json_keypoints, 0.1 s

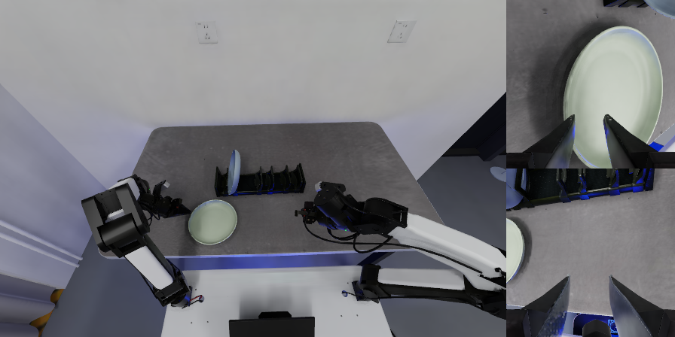R 185 -109 216, 54 31 -78, 4 -94 -34, 29. L 275 324 71, 13 -63 -77, -14 -78 62, 25. Camera -114 59 799, 64 -1 -77, -3 -100 -2
{"right": {"points": [120.7, -146.4, 310.4, 184.6, -86.3, 224.9, 186.4, -132.7, 207.8]}, "left": {"points": [259.8, 400.0, 162.8, 272.1, 307.0, 84.7, 278.2, 341.7, 57.1]}}

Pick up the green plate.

{"right": {"points": [121.5, -146.4, 312.0, 187.7, -86.5, 227.9, 188.9, -134.1, 210.3]}, "left": {"points": [259.0, 419.9, 154.1, 258.1, 326.6, 75.3, 257.8, 362.3, 46.3]}}
